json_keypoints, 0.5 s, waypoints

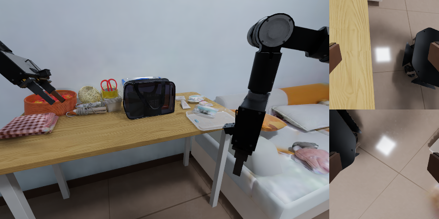R 436 -188 118, 0 0 -100, 83 -56 0, 74. L 603 369 214, -3 -66 -75, -93 -26 27, 74. Base. Camera 119 1 389, 92 1 -39, 2 -100 1
{"right": {"points": [436.4, -188.8, 238.3, 397.1, -162.1, 118.5, 475.2, -214.4, 118.1]}, "left": {"points": [607.4, 447.7, 304.0, 559.6, 356.5, 226.5, 647.0, 380.6, 201.4]}, "base": [0.0, 0.0, 0.000]}

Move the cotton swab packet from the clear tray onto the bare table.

{"right": {"points": [436.5, -188.9, 238.2, 397.2, -162.1, 118.4, 475.2, -214.6, 118.0]}, "left": {"points": [632.7, 460.8, 322.2, 592.3, 365.4, 245.6, 683.0, 385.2, 230.7]}, "base": [1.0, -0.1, 0.000]}
